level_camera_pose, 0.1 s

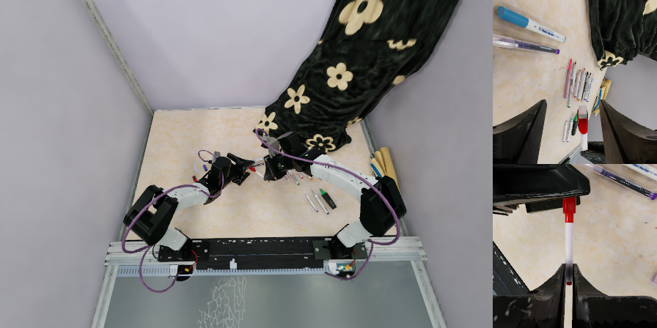R 54 836 425, -66 72 22, 64 39 67, 8. L -19 865 482, 47 48 74, 34 -88 35, 63. Camera 963, -3 87 50, 100 3 0
R513709356434572522564539567008 L495716370547548574534412535063

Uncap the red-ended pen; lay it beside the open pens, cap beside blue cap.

R512707358433570526565538566000 L497709372550539577526408530062
